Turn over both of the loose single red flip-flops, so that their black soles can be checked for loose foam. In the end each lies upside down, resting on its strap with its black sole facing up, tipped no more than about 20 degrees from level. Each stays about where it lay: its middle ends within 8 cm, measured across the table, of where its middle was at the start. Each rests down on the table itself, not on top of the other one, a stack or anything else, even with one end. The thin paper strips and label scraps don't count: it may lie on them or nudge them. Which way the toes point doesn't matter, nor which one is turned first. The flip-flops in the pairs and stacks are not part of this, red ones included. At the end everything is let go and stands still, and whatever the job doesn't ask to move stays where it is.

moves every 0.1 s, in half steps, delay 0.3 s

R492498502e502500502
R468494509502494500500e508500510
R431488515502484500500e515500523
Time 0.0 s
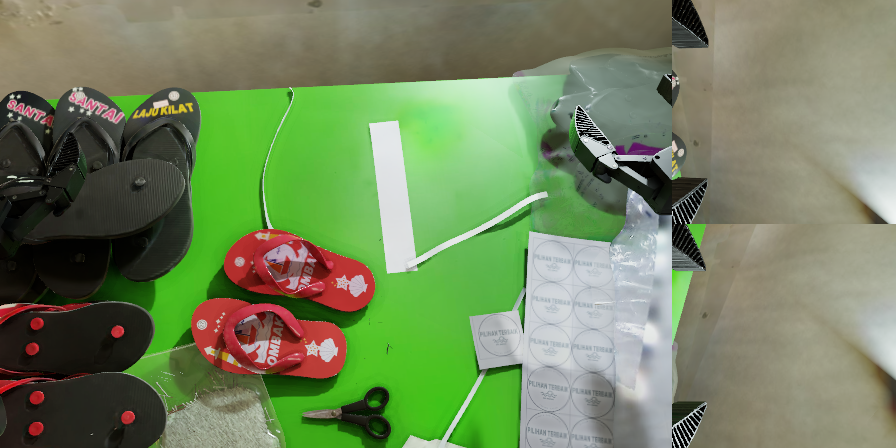C572 R579656339465527590593501536106e592646198 L417652326517524596599500483105e440650189

R401482518504478500500e520500535
R373480514504472500500e526498543
R352486505502466500500e530494549
R340492493502464496500e534490556
R337504477500462494500e537486558
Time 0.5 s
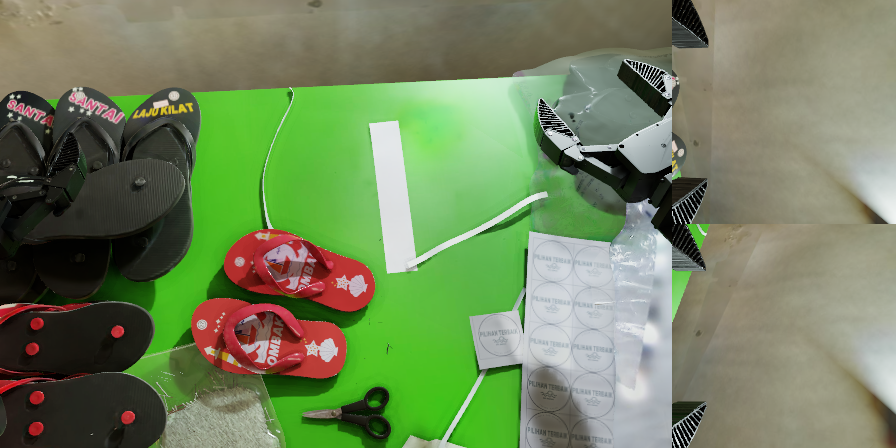C572 R564654341455526586589500546106e595646202 L417652326517524596599500483105e440650189

R338516457498460492500e539482560
R353532439495460488500e539476560
R367550422493460486500e540472556
R392568413491464484500e540468554
R418580404489468481500e540464548
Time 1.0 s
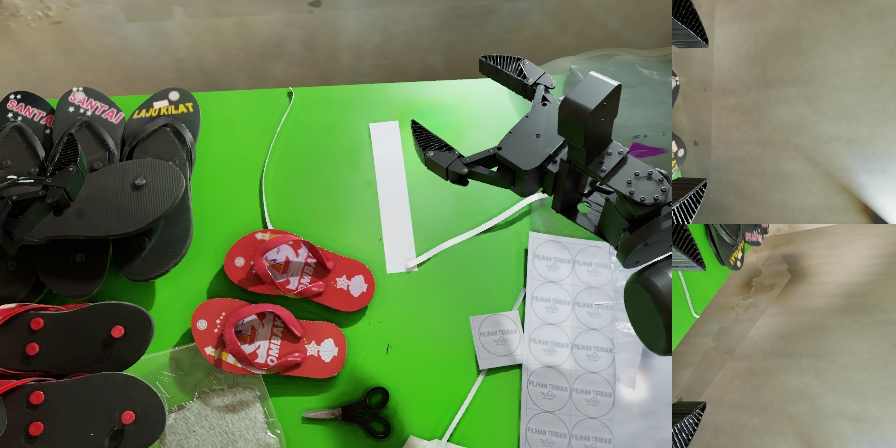C572 R524655335431529567569497572106e604642216 L417652326517524596599500483105e440650189

R446588401487472477500e538462544
R470592403485474477500e536462538
R492592410487478477500e533462532
R512586420489484479500e531464525
R521576429489488481500e527466519
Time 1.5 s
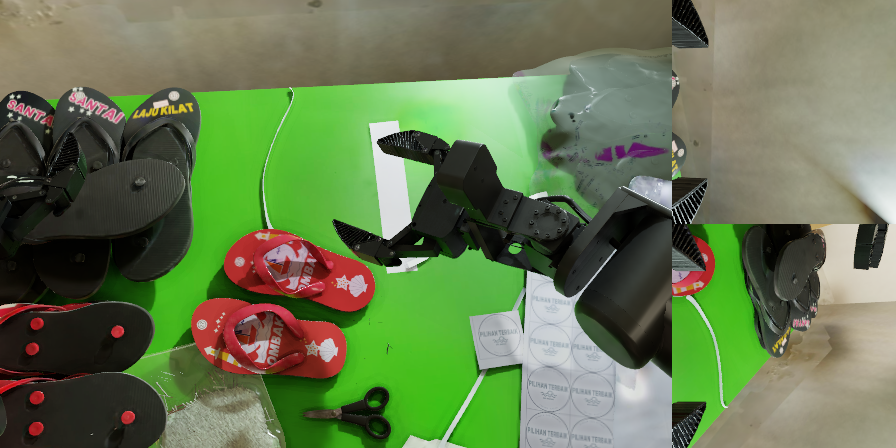C572 R502674312421546541545497589106e614634228 L417652326517524596599500483105e440650189

R527562443491490484500e521472515
R524544459493492488500e516480511
R517526477494496492500e508488506
R506510492e504496502
hold
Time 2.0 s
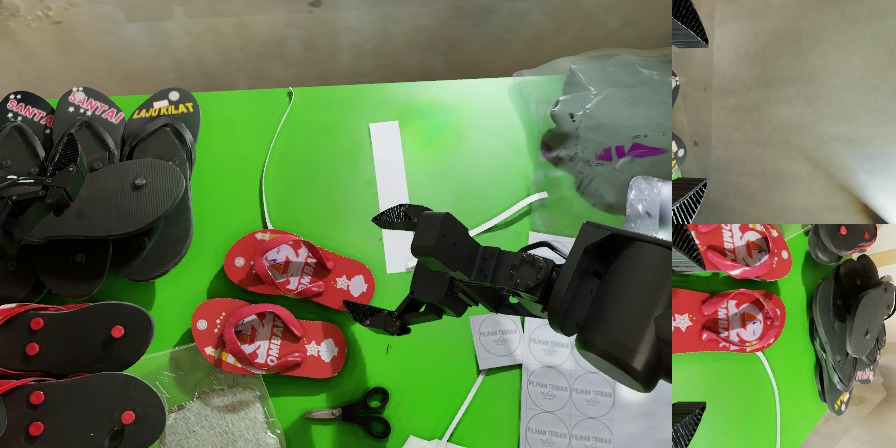C572 R506692294426562526533500594106e620626233 L417652326517524596599500483105e440650189

hold
hold
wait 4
R492520498502502500479
R484538495502502500479
R482546489498500502482
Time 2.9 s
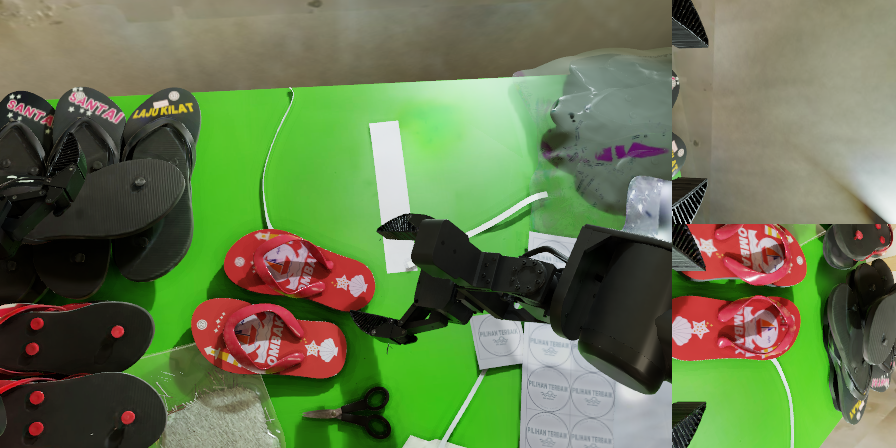C572 R507695292427564524532501595106e621625234 L417652326517524596599500483105e440650189

R486540495498500502492
R490532498
R494518498
R496516498
R494516500
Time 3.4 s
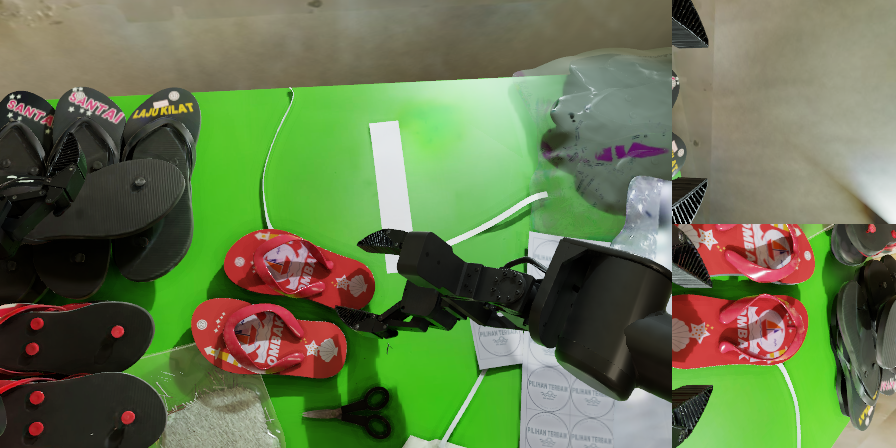C572 R504702292427563526533500594084e617629233 L417652326517524596599500483105e440650189

R494518500
R494516500
R496516502
R494514502
R496510502
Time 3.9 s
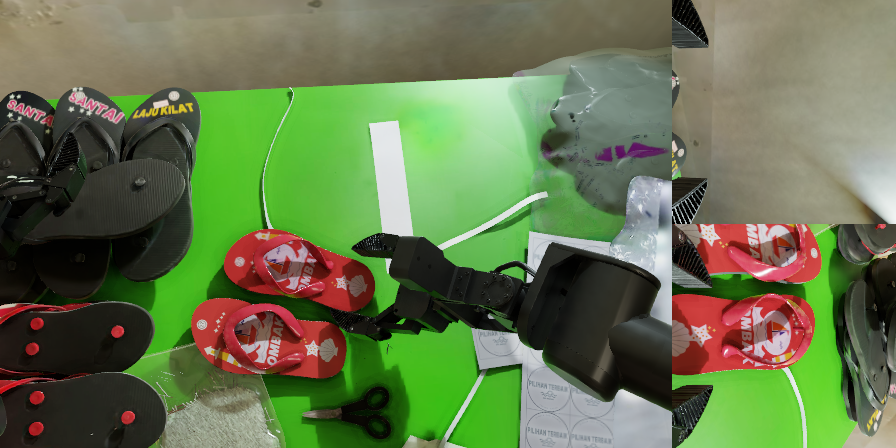C572 R502706292427563525533500594084e615632233 L417652326517524596599500483105e440650189

R498504500500500500471
R500502500500500500471
R500502500500500500477
R500502500500500500485
R500502500500500500485
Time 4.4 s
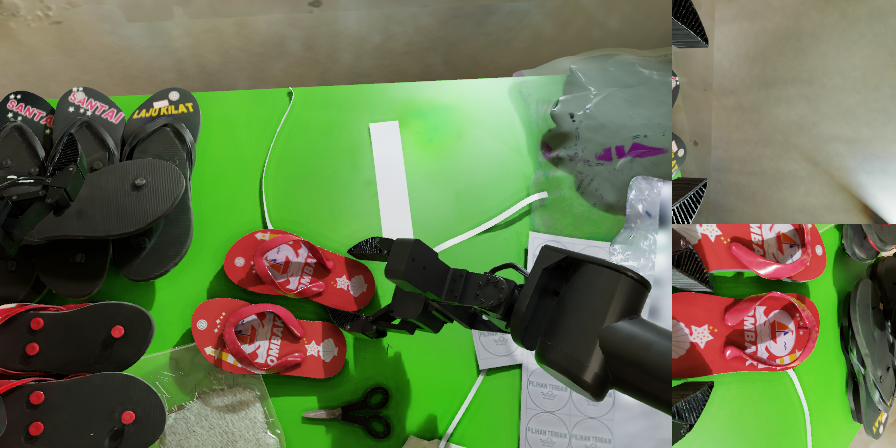C572 R501709292427563525533500594075e614633233 L417652326517524596599500483105e440650189

R500502500500500500485
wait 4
R506470498496504504490 L518500493496502490490
R512442497492506508490 L537502484493506480490
R514424499491508512490 L543498480493508478492e487494483
R512422503485510515490 L547500476491508474500e481492479
R508424504479512519490 L555504472487510469500
R506448508487510513490 L535502482493506480500
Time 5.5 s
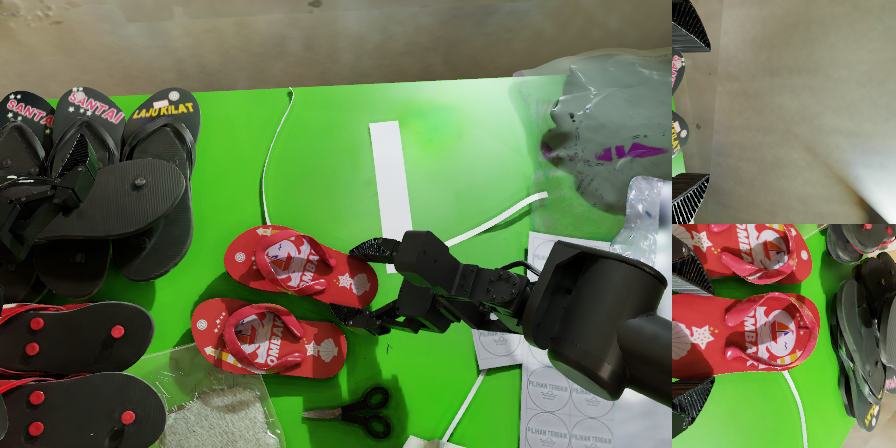C572 R503702291425562525536506593071e617631232 L423652324522525594597490480098e441650189

R504462508487510513490 L537498482493504480500e491494486
R500460506479514519490 L553500474489508469500e489494483
R499456514477516523490 L561504469487510467500
R499462516477516521490 L559504471488510465500
R499464516477516521490 L561500471488510465500e506498490
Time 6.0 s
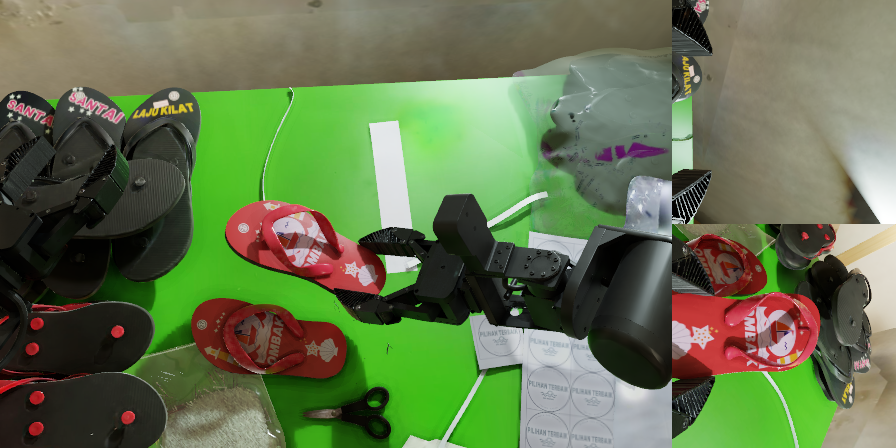C572 R504688292419554523543527586071e621626230 L436653319535526590590465475095e439649185

R497462516477516523490 L557500473490508465500e499496486
R497464516477516523490 L557508469488510465500
R497464516477516523490 L561510469486510465500
R497462516475516523490 L559504473486510465500
R497462516475516521490 L559502473488510465500e503496484
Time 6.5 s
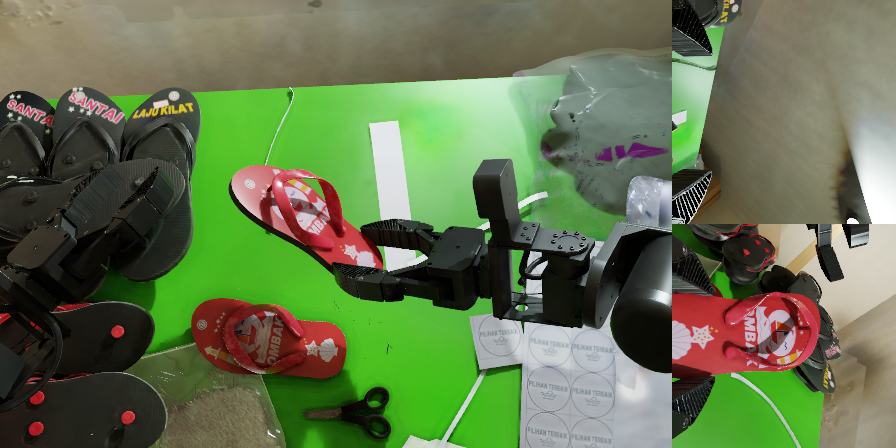C572 R503678295413542524546554571071e622626228 L452653311552521583571435472095e442649183

R497464516477516521490 L559502473488508465500e493492476
R497464514477516523490 L564514467486510465500
R497464514477516523490 L565510473486512463500
R497464514475516523490 L565506477486510463500
R497464514475516523490 L558502491488510463500e492498496
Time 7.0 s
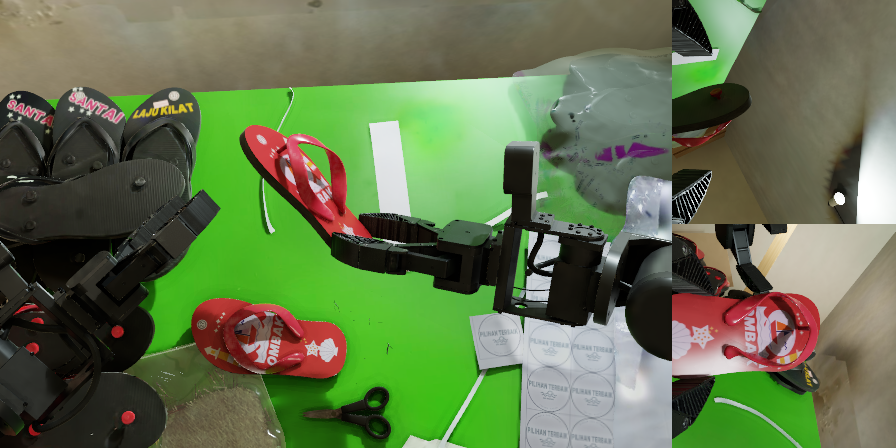C572 R502669299409530528541577550071e621628225 L468653303564512576544414476095e445649181

R497464516477516521490 L558502497488512463500e478498501
R497466514479516519490 L552510504485512469500
R498468510481512519490 L543504514489510471500
R498474506485510515490 L531498517493506478500e479504519
R498480506489508512490 L523500515493504482500e465500510
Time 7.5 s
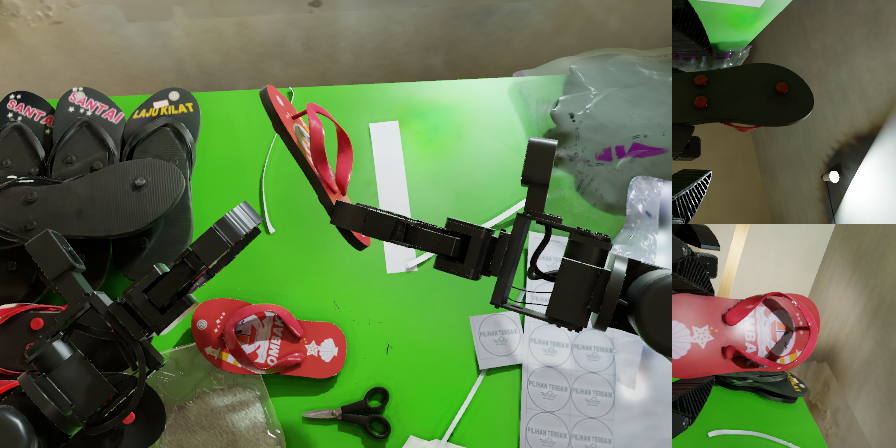C572 R502660302409519536529592525071e620630221 L484654300573497569512402484095e447649181

R496480504492506510490 L522506509493506488500
R498484504492504508490 L520504509494506490500
R498484504494504508490 L514498511498504490500e471498511
R498486504494504506490 L512500509496502490500e462496506
R498486502494504506490 L516504505496504492500
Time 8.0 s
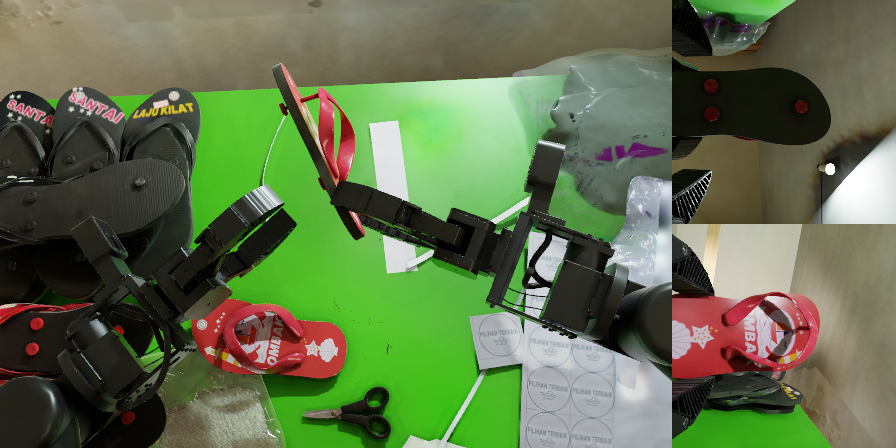C572 R501655304410514541520597512071e618632218 L490654303575489565493401490095e444650186

R498484502494504508490 L518504507496504492500
R498490502496502506490 L508500506498502494500e480498509
R500494500 L504500502e480496503
R500494500 L504504498
R500494500
